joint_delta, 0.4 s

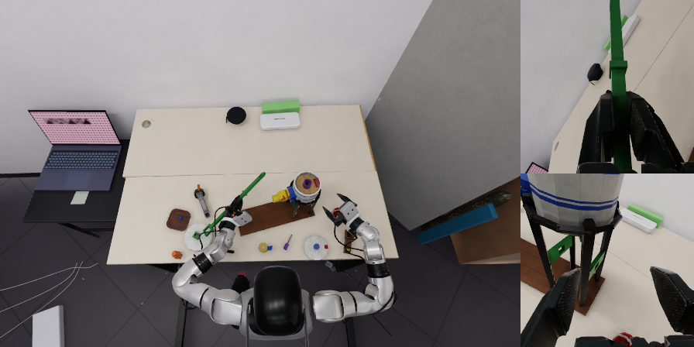R joints -13 -71 -12 -9 52 24 36, 343 -224 193, 79 54 -28, 60 -77 21, 69. L joints -35 61 -42 -25 -16 29 18, 382 127 144, 94 -31 -12, -28 -54 -79, 12. Camera 20 39 1116, 44 0 -90, -2 -100 -1

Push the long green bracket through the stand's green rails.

R488488497525504506515501 L519551408501677407514488
